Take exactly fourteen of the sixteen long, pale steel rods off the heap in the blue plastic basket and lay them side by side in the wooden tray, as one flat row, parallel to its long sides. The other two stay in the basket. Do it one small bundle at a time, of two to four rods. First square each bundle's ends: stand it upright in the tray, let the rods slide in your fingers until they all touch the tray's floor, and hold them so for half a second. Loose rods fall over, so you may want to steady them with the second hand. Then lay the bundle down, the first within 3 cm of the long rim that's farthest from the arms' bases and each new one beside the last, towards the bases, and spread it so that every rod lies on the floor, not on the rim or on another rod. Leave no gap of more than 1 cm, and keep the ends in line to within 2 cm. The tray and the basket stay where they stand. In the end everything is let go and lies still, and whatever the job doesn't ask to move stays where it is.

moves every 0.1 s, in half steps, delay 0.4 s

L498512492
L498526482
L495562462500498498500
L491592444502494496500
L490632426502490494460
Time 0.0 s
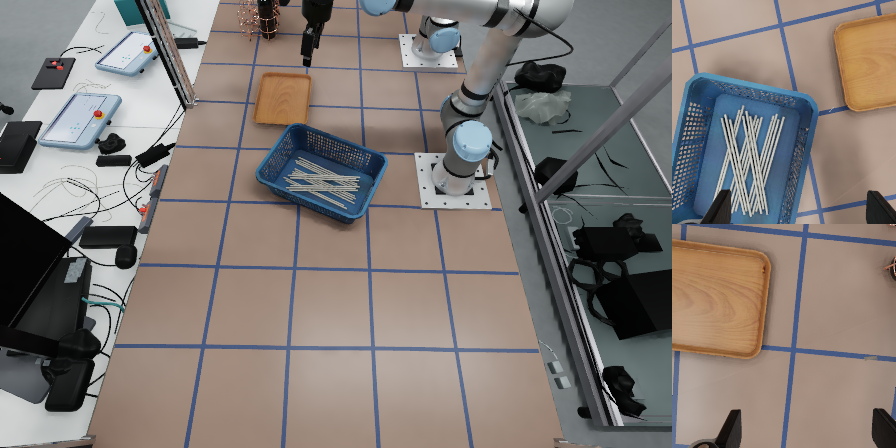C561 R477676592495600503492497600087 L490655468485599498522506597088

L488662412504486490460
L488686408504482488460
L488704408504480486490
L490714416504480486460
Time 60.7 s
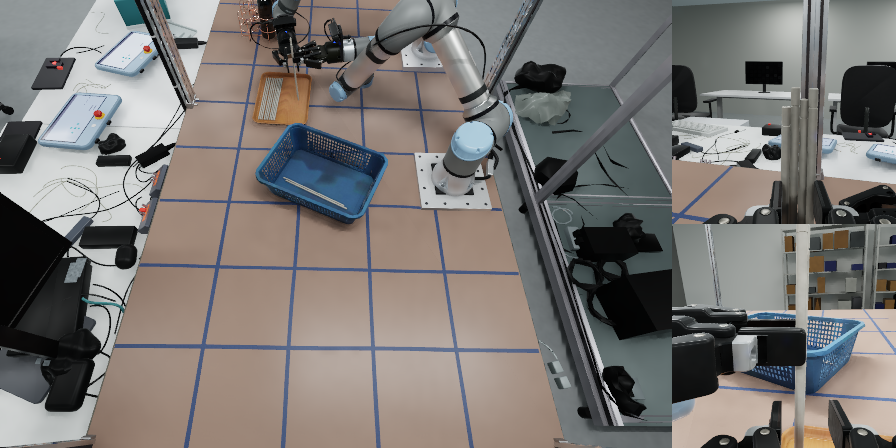C561 R470717539521515403402505480036 L470704539402505480480500598024

hold
hold
hold
hold
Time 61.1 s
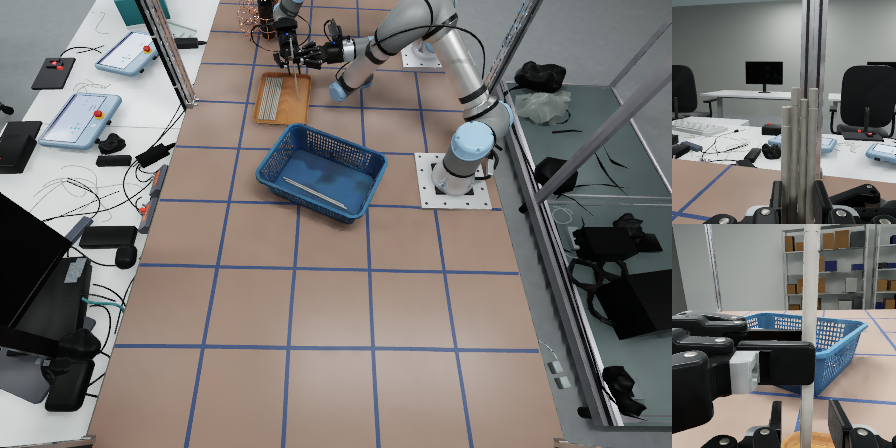C561 R471718536521515403402505480036 L470705540402505480480500598024

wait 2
R500502502500500500473 L500504500
R500502500500500500473 L500508500
R500504500500500500473 L500510500
R500504500 L500510500
R500504500500500500480 L500506500500500500514
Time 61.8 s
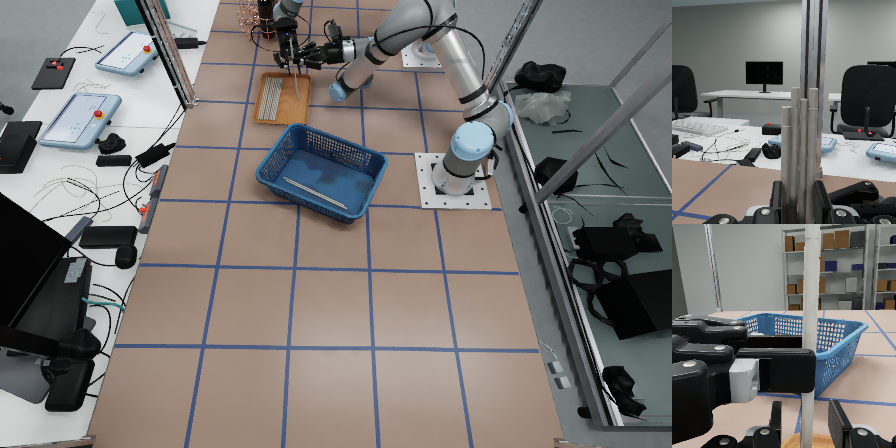C561 R471717536521515403402505480036 L470705540402505480480500598024

R502504500500500500495 L498504500500500500505
R500504500 L496502500500500500505
L494502500500500500505
L494502500
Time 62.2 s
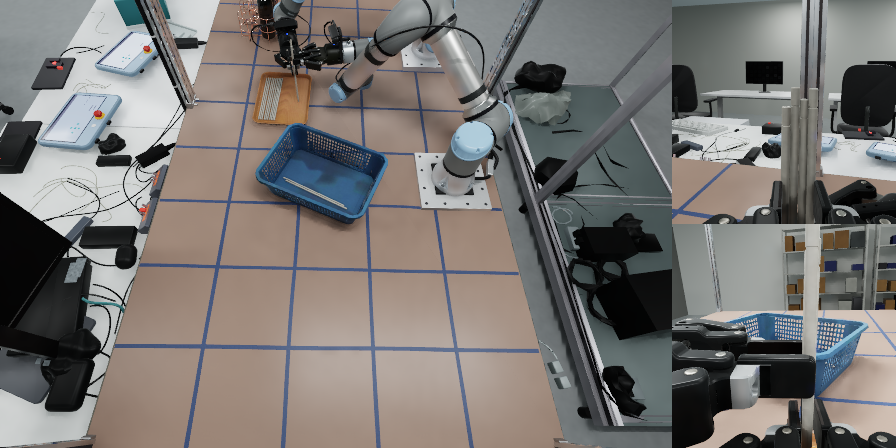C561 R471717536521515403402505479011 L470706540402505480480500598024

L496502500
hold
hold
hold
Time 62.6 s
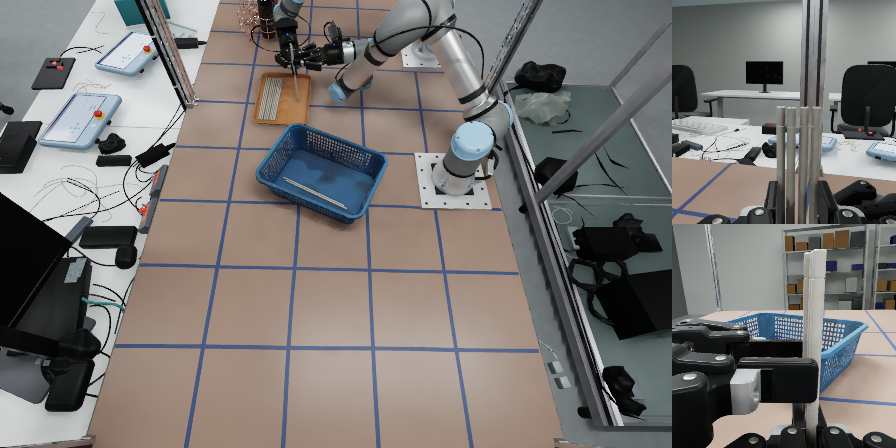C561 R471718536521515403402505480009 L469707540402505480480500598029

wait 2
R500498502500500500491 L500500500500500500472
R500498502500500500491 L498500500500500500472
R500498502500500500491 L500500500500500500472
R500500500 L500500500
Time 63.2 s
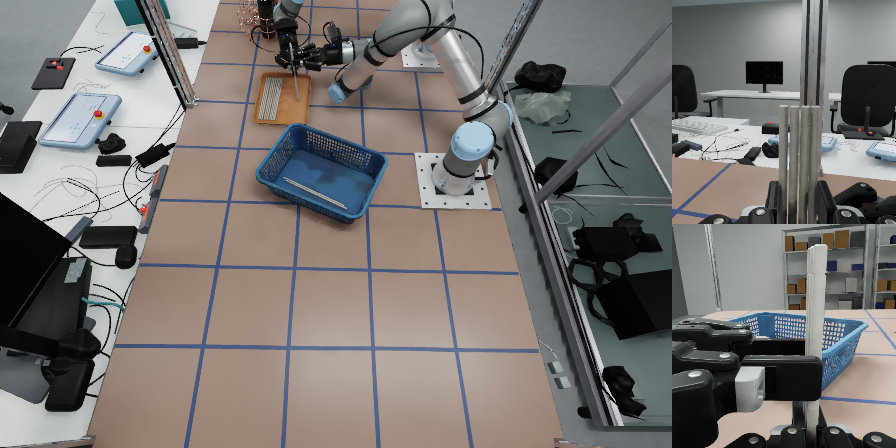C561 R471718536521515403402505480009 L469707540402505480480500598029

L500500498500500500478
L500500498500500500478
L500500498500500500478
R500500502500500500528
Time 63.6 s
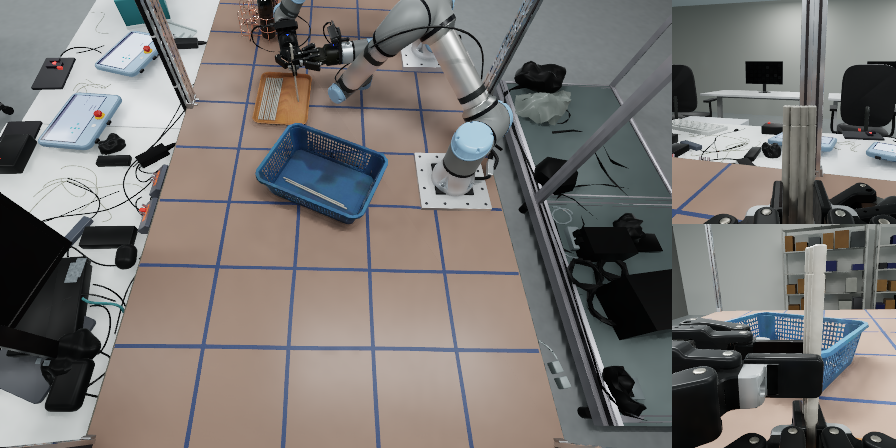C561 R471718536521515403402505479008 L469707540402505480480500598023

R500498502500500500528
R488496518500500500528 L494490492504496496490
R477494537500500500528 L488480486506494494490
R467490563500500500524 L469478469520482482490
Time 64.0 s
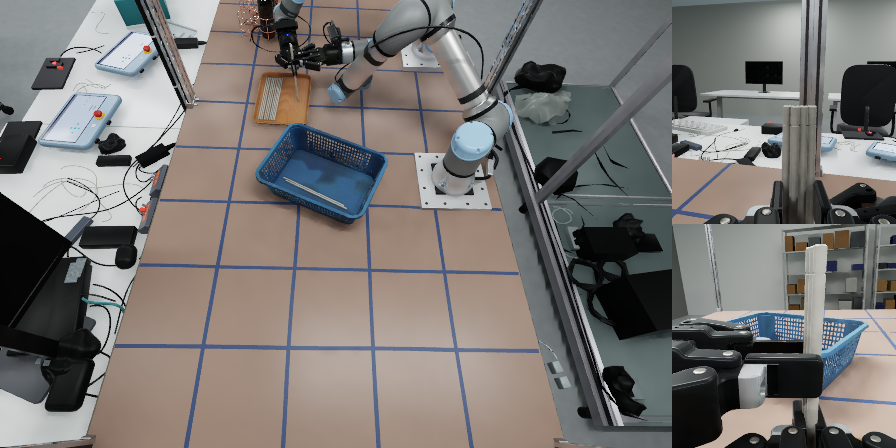C561 R471718536521515403402505480008 L469707540402505480480500598023

R462490583500500500509 L453478453531472471490
R468490581 L435494437545460457490
R474492573 L422510428555450447490
R481494554 L418532430561442439490
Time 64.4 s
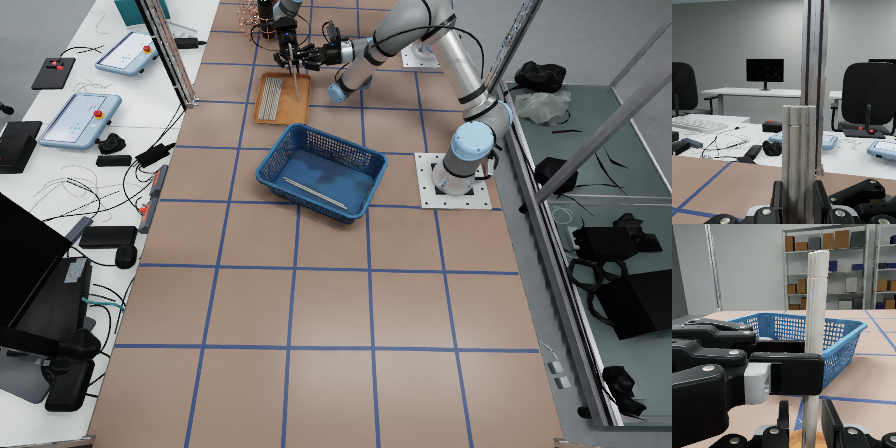C561 R470717538521515403402505479036 L468706539403507478478499598023

R487496540 L421548434565436437490
R493498526 L429566444569430432490
R494500516 L435580449570426430490
R496500508 L451594459574420428490
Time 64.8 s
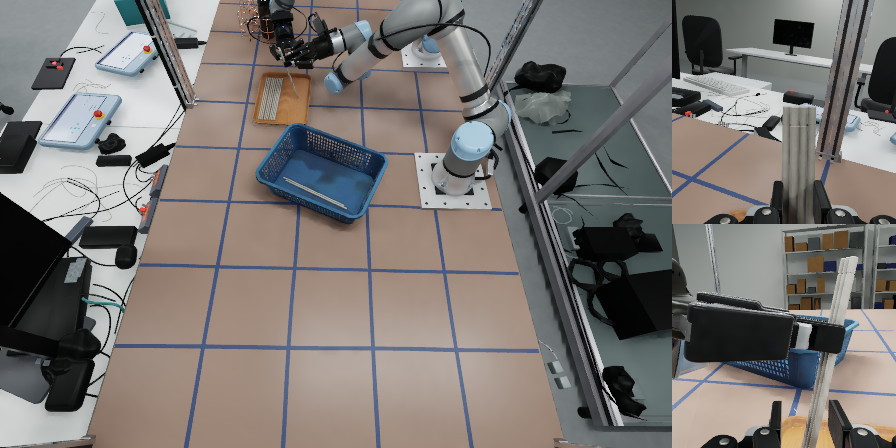C561 R467716547521515403402505479036 L460706534409526469465488593023

R498500504 L467606465576416428490
L489616476576414428490
L508620486577414432490
L528624495571420436490
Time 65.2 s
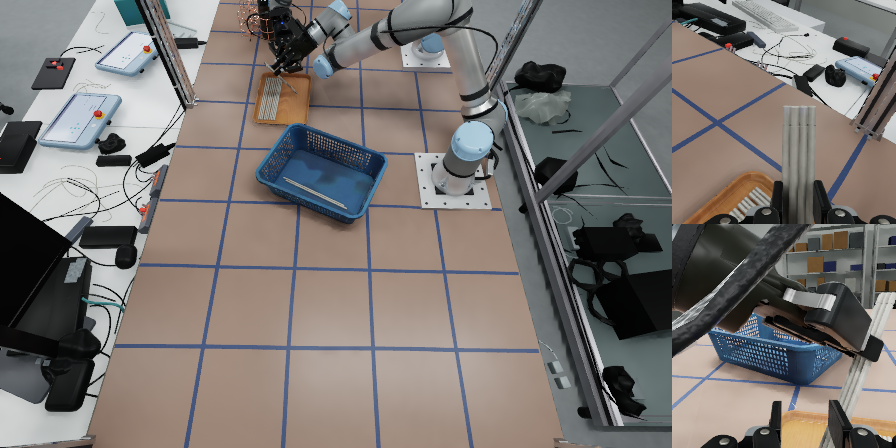C561 R465716551521515403402505479036 L450714528430559460438479576023

L542620499569426442490
L548606501559436451490
L550594501553444459490
L544574501541456469490
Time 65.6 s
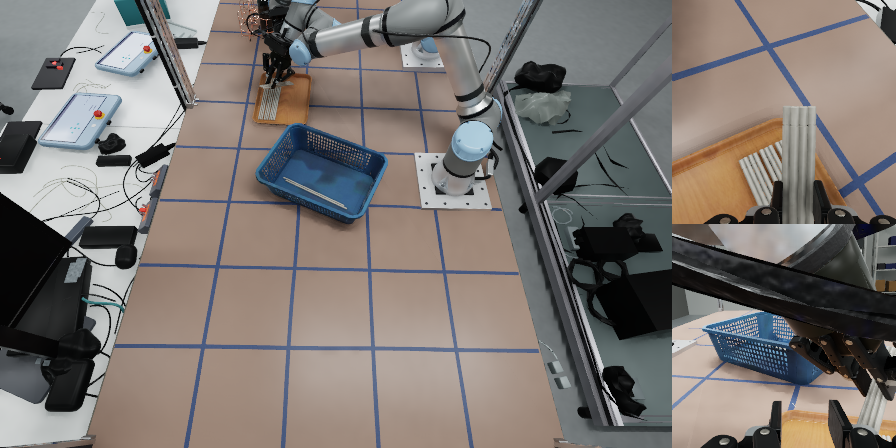C561 R465716551521515403402505479036 L448729525465587465412482543023

L538556501532466477490
L530542499522476484490
L522528500516484488490
L514518500510490494490
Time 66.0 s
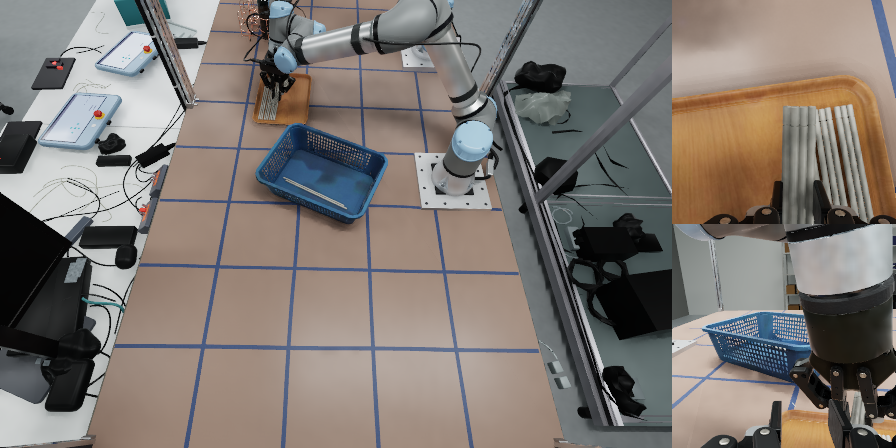C561 R465716551521515403402505479036 L453740525489597481402492518023

L508510500506494496490
L504506500
hold
hold
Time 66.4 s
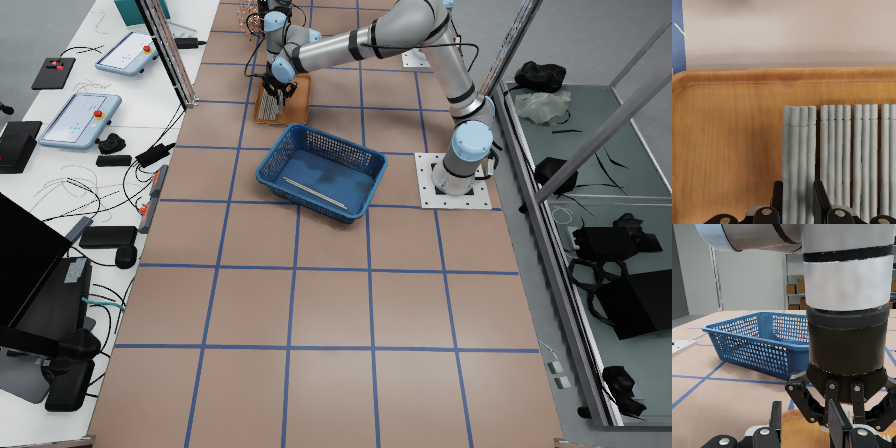C561 R465716551521515403402505479036 L457746525499600491400499505023

hold
hold
hold
L494504500
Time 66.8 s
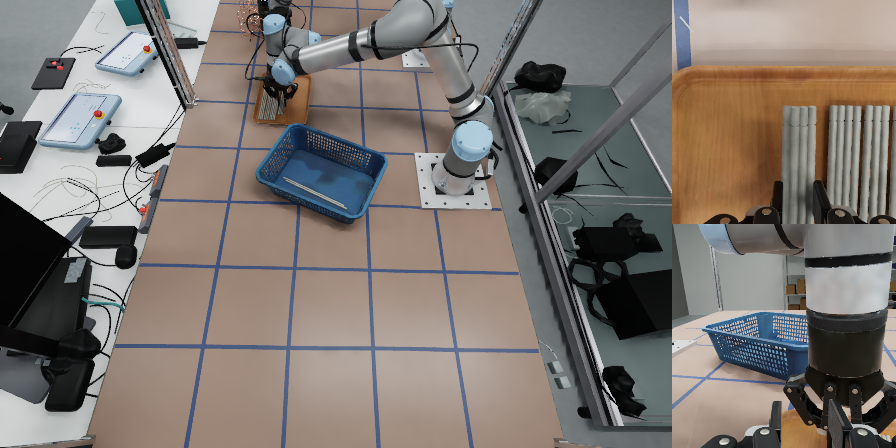C561 R465716551521515403402505479036 L457747525500600493400500504023

L488508500500502500490
L486516500
L482522500
L486522500
L490520500
L494514500500502500514
L496510500500502500506
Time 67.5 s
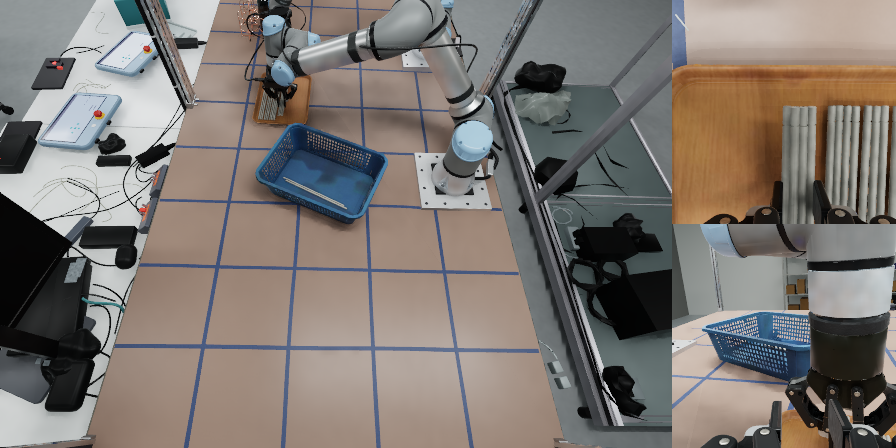C561 R465716551521515403402505479036 L456748525500600493400500504023

L498506500500502500506
L498502502500502500506
hold
hold
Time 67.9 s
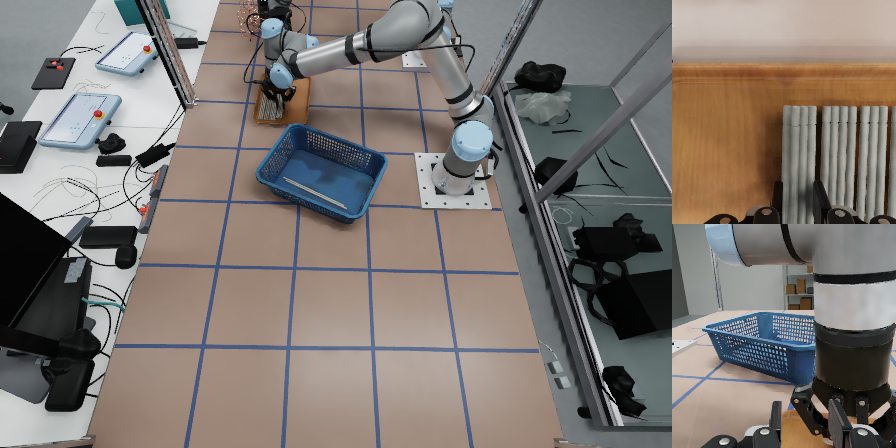C561 R465716551521515403402505479036 L455750525500600493400500505023

hold
hold
hold
hold
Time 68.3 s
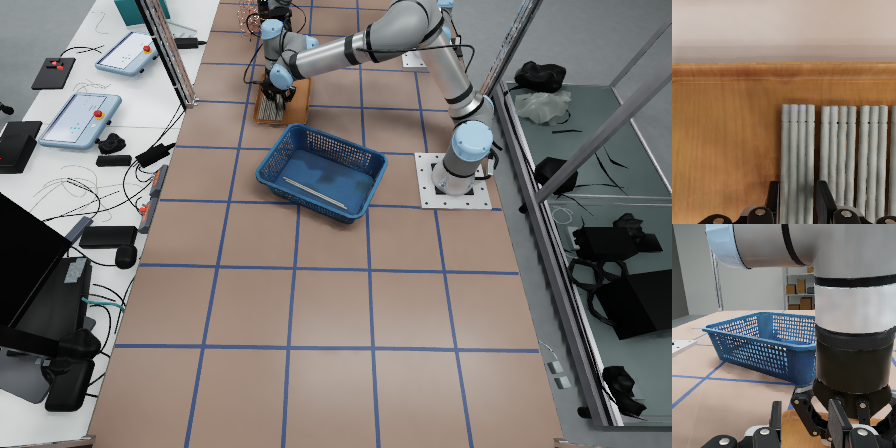C561 R465716551521515403402505479036 L455751526500600493400500505029

hold
L502488500
L500474500
L498436502
L496398504
L492354514504498502540
L490322522506498502540
L487312534510498502540
L483308544510498500540
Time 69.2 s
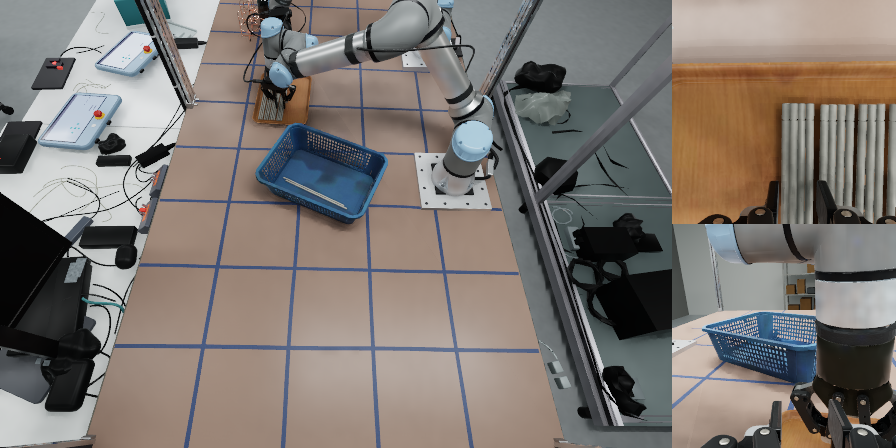C561 R465716551521515403402505479036 L455748526501600493400501506029

L483330550510498500540
L481352552510498500530
L485386546508498500519
L487412540506500502519
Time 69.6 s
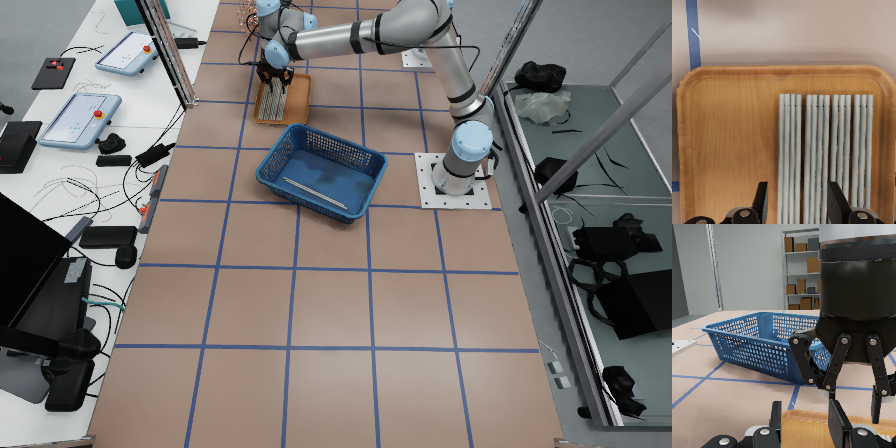C561 R465716551521515403402505479036 L454730528500600495400501505050

L489442530502500500506
L493462524
L494478516
L496488508
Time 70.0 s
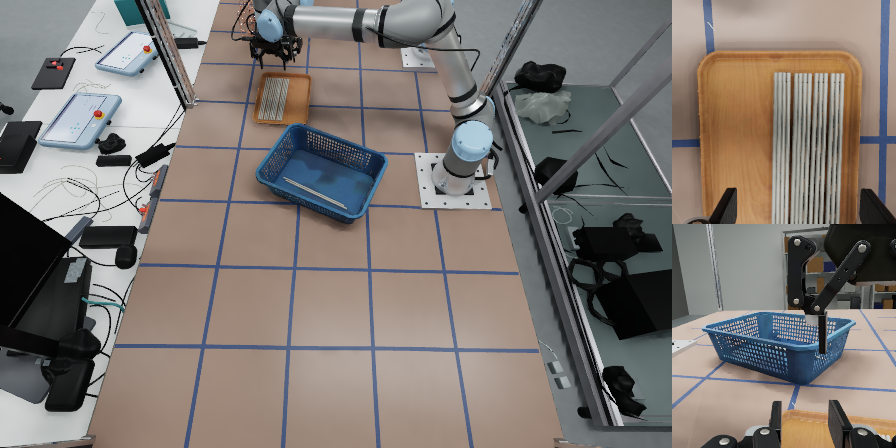C561 R465716551521515403402505479036 L452710535500600499400500504087

L498494504
hold
hold
hold
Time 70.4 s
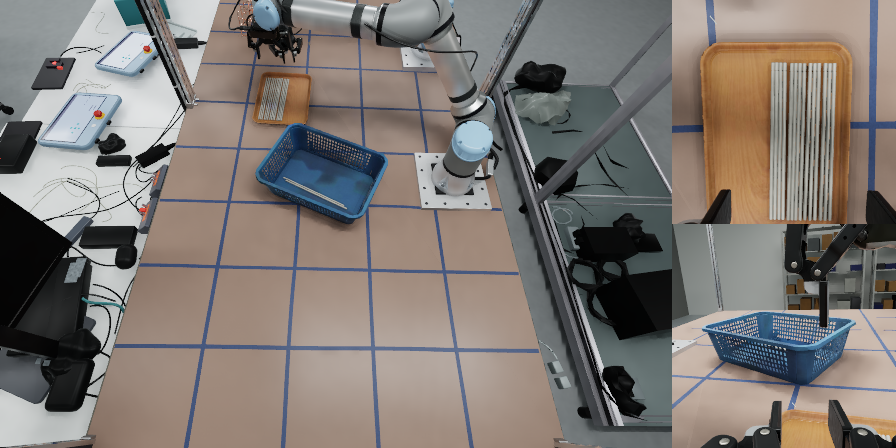C561 R465716551521515403402505479036 L451706538501600499400501505088

hold
hold
hold
hold
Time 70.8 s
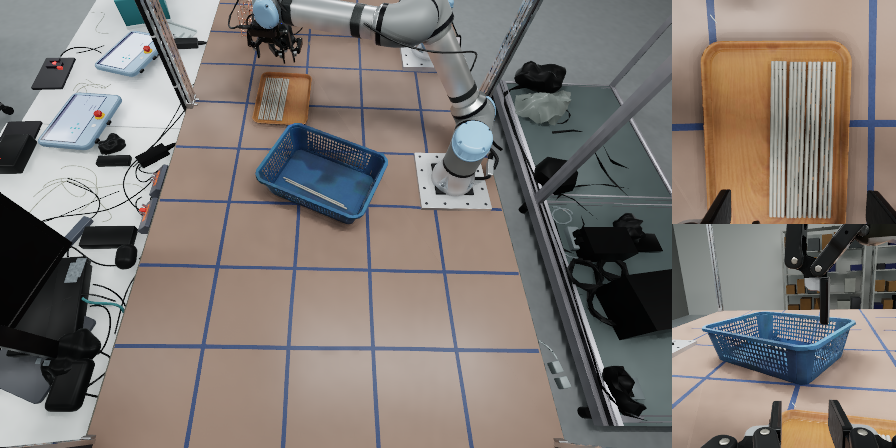C561 R465716551521515403402505479036 L451705538501600499400501505088

hold
hold
hold
hold
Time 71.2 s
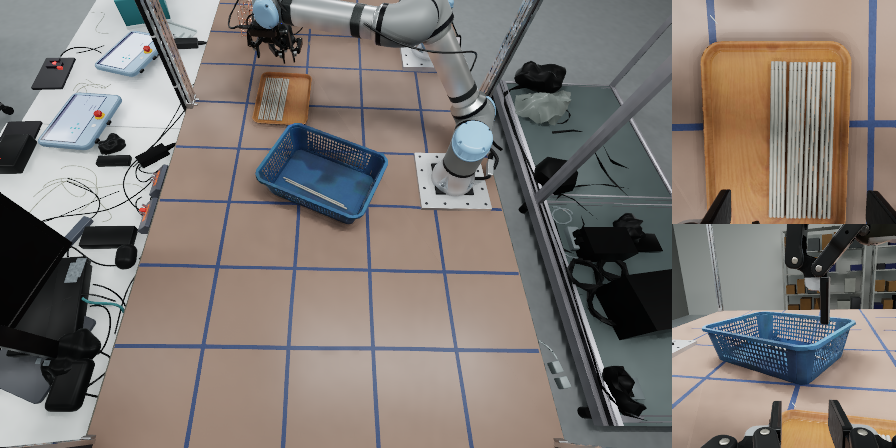C561 R465716551521515403402505479036 L451705538501600499400501505088

hold
hold
hold
hold
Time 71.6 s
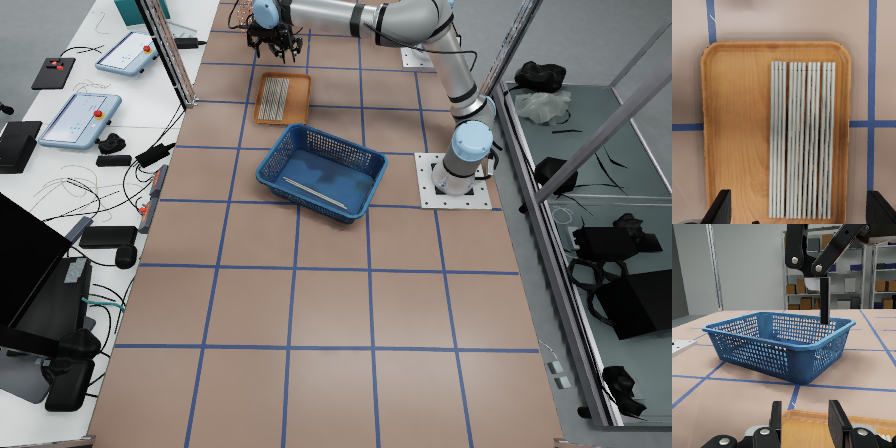C561 R465716551521515403402505479036 L451705538501600499400501505088

done
